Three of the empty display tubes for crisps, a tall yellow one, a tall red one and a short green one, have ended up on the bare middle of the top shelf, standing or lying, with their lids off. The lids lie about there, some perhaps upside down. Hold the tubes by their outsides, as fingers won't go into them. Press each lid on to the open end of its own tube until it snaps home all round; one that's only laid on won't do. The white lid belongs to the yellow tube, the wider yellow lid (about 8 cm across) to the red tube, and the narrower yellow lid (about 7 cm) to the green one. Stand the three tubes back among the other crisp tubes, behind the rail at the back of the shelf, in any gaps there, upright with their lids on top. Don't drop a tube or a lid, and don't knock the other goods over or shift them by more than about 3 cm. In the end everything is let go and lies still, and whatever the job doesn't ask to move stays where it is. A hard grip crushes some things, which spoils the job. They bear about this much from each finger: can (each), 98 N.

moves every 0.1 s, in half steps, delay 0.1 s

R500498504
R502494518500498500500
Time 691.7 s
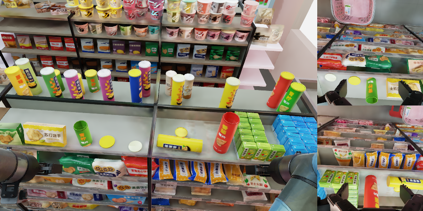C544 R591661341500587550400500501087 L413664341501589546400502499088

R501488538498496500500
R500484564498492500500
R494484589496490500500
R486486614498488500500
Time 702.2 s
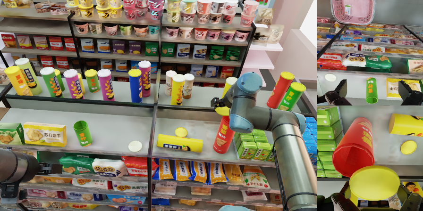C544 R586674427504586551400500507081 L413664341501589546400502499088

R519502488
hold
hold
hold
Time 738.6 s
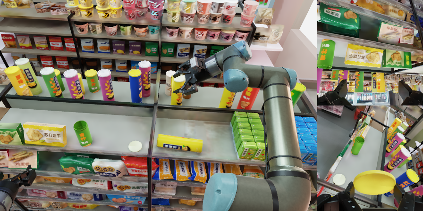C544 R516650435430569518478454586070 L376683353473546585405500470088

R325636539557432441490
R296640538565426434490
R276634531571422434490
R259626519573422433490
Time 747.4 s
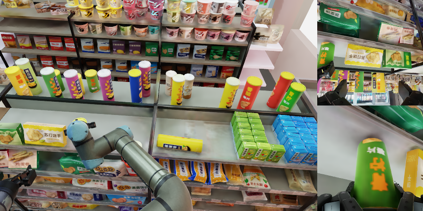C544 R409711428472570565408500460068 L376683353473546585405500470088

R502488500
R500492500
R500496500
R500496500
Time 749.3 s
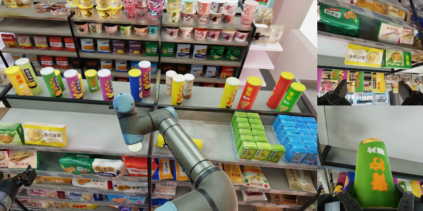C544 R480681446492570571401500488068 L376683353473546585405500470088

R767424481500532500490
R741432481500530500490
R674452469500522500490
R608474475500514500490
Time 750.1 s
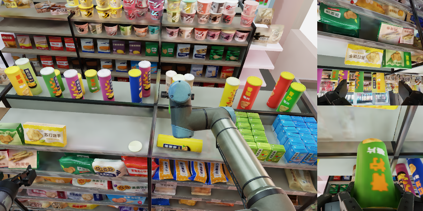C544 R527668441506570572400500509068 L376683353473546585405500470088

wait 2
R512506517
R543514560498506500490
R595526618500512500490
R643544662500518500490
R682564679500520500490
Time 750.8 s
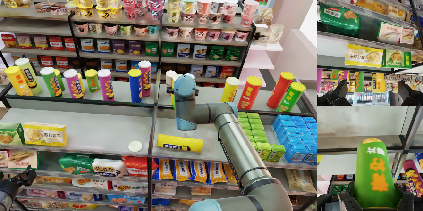C544 R538670454509570571401500513068 L376683353473546585405500470088

R702574673498522500490
R702580649498520500490
R674574611500516498490
R618554568500510498490
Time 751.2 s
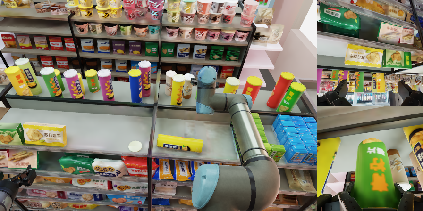C544 R576685485519570569404500527068 L376683353473546585405500470088

R555526529
R515506509
hold
hold
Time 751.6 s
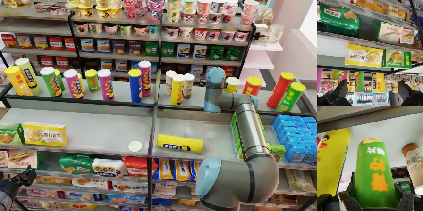C544 R583688489521570569404500529068 L376683353473546585405500470088

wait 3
R500542502
R500620502
R500652498
R500602496
R500530498
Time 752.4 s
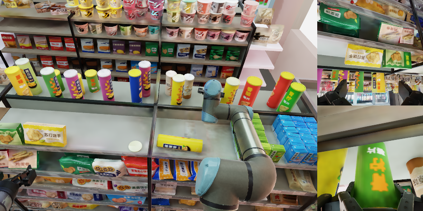C544 R583708489521570568404500529068 L376683353473546585405500470088

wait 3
R500502500
R500504500
R500506500
R500506500
R500508500
R500508500
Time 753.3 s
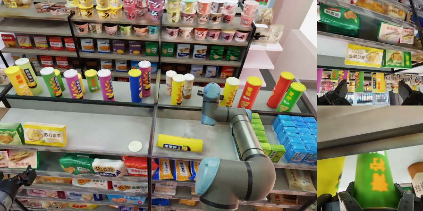C544 R583708489521570569404500529068 L376683353473546585405500470088

R500508500
R500508498
R500506498
R500504498
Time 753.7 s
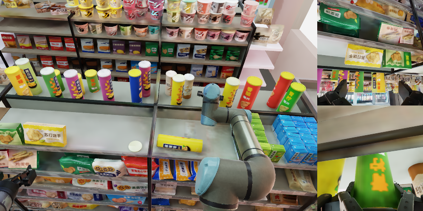C544 R583709489521570569404500529068 L376683353473546585405500470088

R500504498
hold
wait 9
R500504498498500502520
R500502498498500502520
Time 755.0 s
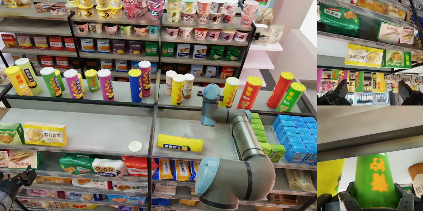C544 R583709489521569569404500529068 L376683353473546585405500470088

R500504498500500500520
R498498500502500500513
hold
hold
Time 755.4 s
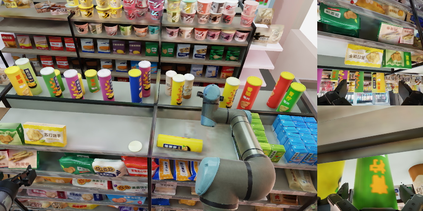C544 R583710489521570569404500529087 L376683353473546585405500470088

hold
hold
hold
hold
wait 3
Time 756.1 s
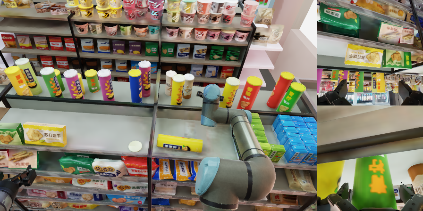C544 R583710489521570569404500529087 L376683353473546585405500470088

hold
R495474484
R483420443
R469376400
R471386402
R483442445
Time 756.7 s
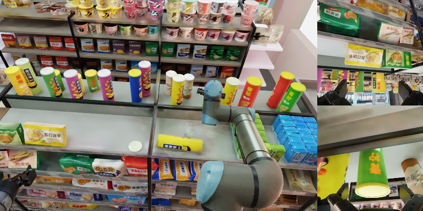C544 R580695478520569569404500529087 L376683353473546585405500470088

R497488484
R500506498
R500506498
R500504500
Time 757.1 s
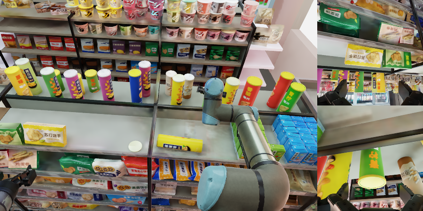C544 R579690474520569569404500529087 L376683353473546585405500470088

hold
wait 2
R496506498496500498500
R487514493489494493500
R473528484481486484500
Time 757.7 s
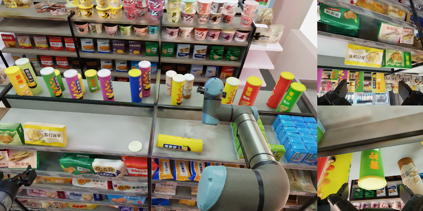C544 R578691473521570568404501529087 L376683353473546585405500470088

R460540473470476477500
R446550460461468469500
R437556449451460466500
R430560436444452461500
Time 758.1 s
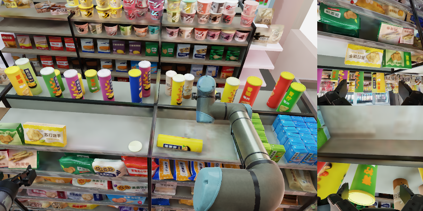C544 R569699467523581554403523507087 L376683353473546585405500470088

R427558426440446459500
R426552414436438457500
R428544406434434460500
R433536397432432462500
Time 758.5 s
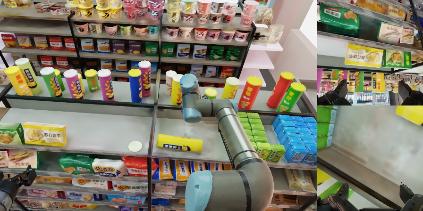C544 R556708452530591529418540460087 L376683353473546585405500470088

R439528395433432466500
R445516396433432468500
R453506402435434471500
R460500409440440475500
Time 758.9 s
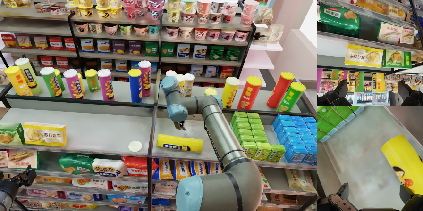C544 R547712435540591508448530421087 L376683353473546585405500470088

R467494423446448481500
R474492436454458484500
R482492453467468489500
R489496471479480494500
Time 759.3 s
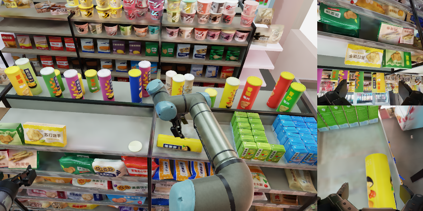C544 R541711421551586494478506403087 L376683353473546585405500470088

R495498488492490497500
R500498496
hold
hold
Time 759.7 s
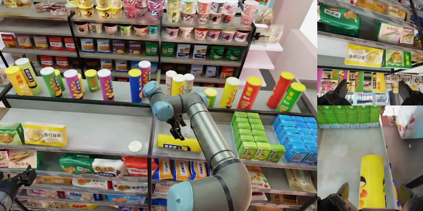C544 R540711419554584492485500401087 L376683353473546585405500470088

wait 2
R500514500
R500544500
R500556500
R500538500
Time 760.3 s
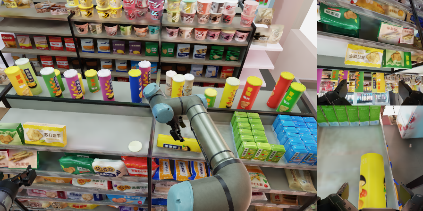C544 R540716419554584492485500401087 L376683353473546585405500470088

R500516500
R500506500
R500506500
R500504500
R500504500
hold
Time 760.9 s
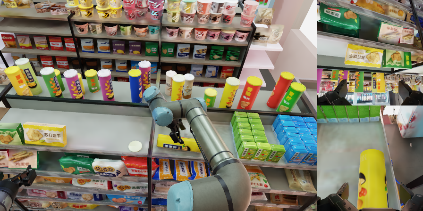C544 R540717419554584492485500401087 L376683353473546585405500470088

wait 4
R500512500
R500524502
R500534502
R500534502
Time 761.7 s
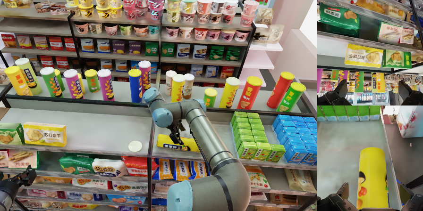C544 R540720419554584492485500401087 L376683353473546585405500470088

R500534500
R500534500
R500534500
R500532500
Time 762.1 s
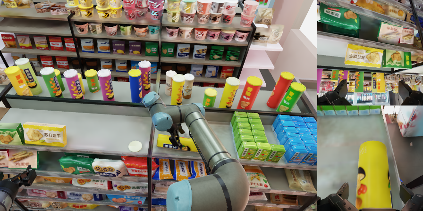C544 R540726419554584492485500401087 L376683353473546585405500470088

R500528500
R500524500
R500522500
R500522500
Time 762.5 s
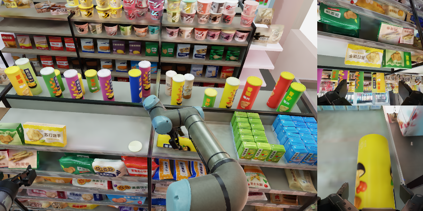C544 R540731419554584492485500401087 L376683353473546585405500470088

R500520500
R500514500
R500508500500500500462
R500502498500500500462
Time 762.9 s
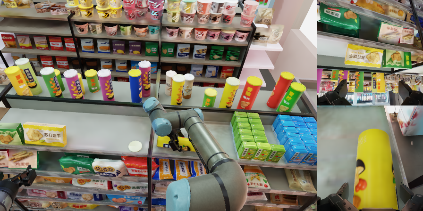C544 R540734419554584492485500401087 L376683353473546585405500470088

R500502498500500500463
R500500500500500500478
R500500500500500500482
R500500500500500500482
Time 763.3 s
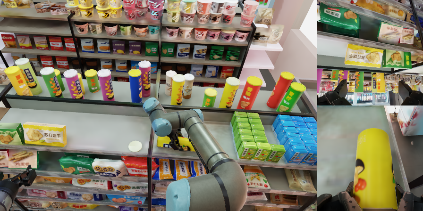C544 R540734419554584492485500401068 L376683353473546585405500470088

R500500500500500500482
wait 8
R500488500
R500476500
R500464500
R500460500
R500470500
R500482502
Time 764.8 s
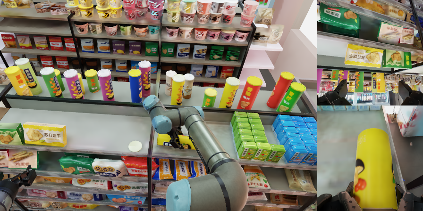C544 R540730419554584491485500401068 L376683353473546585405500470088

R500490502
R500492502
R500496500
R500496500
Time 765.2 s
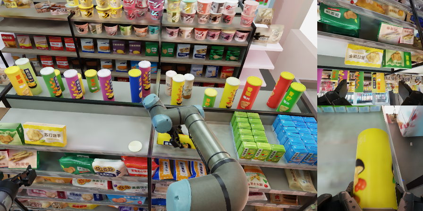C544 R540728419554584492485500401068 L376683353473546585405500470088

R500496500
R500496500
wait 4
R500496498503504506490
R498486496510512517490
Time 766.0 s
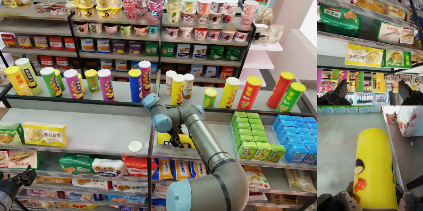C544 R540728419553584492485500401068 L376683353473546585405500470088

R491470493519524534490
R483450493528534550490
R475430494535540561490
R472410498538540565490
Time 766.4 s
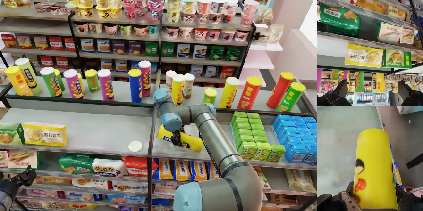C544 R538720418527596498465508407068 L376683353473546585405500470088

R470398499538536565490
R470396501535528559490
R476408498528520548490
R484438499519512530490
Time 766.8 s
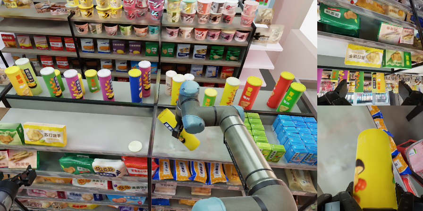C544 R533704417495599516446511416068 L376683353473546585405500470088

R494472499507506513490
R498494500
hold
hold
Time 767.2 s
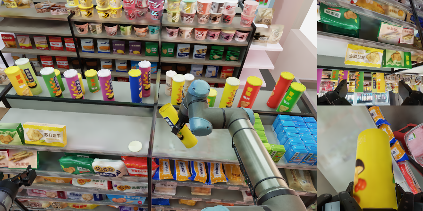C544 R531699417486597522442510419068 L376683353473546585405500470088

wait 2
R499504506502500502490
R496514518505502508490
R491526537510506517490
R489536555514508525490
R486540565519508530490
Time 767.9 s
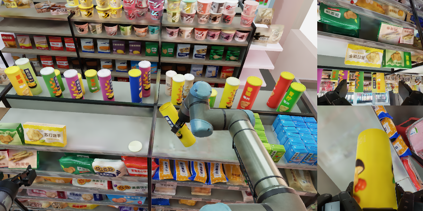C544 R530701421481595526440510421068 L376683353473546585405500470088

R486542571521508536490
R488540569522508540490
R493534563524506542490
R495528553526504540490
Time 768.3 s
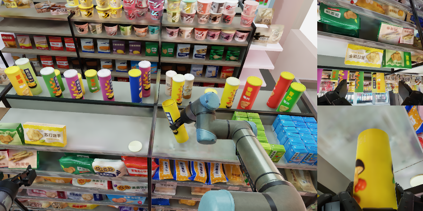C544 R528707434462583540434506425068 L376683353473546585405500470088

R499522540525502538490
R500516526523500536490
R505512514521498530490
R504508504516498525490
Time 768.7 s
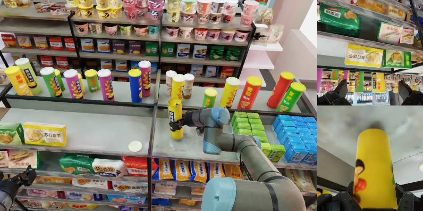C544 R528711441443563553433501426068 L376683353473546585405500470088

R504506500514498519490
R502504498507498513490
R502504498505498506490
hold
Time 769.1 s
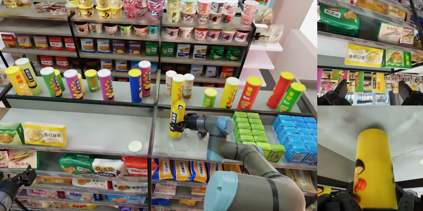C544 R528711441437554556433500425068 L376683353473546585405500470088

hold
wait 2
R500504500
R500506500
R500508500
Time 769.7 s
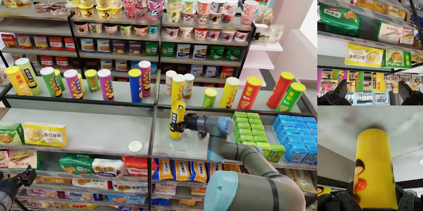C544 R528711441437554556434500425068 L376683353473546585405500470088

R500508500
R500506500
R500506500
R500506500
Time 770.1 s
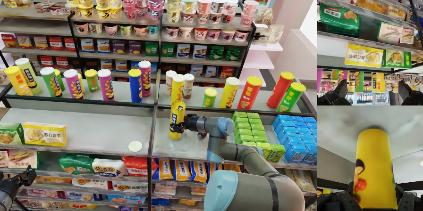C544 R528713441437554556434500425068 L376683353473546585405500470088

R500508500
R500506500
R500506500
R500506500
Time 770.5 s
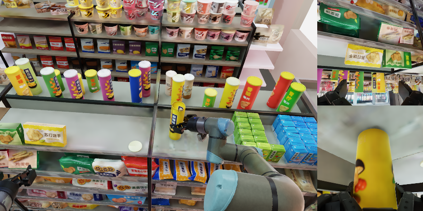C544 R528714441437554556434500425068 L376683353473546585405500470088

R500506500
R500504500
hold
hold
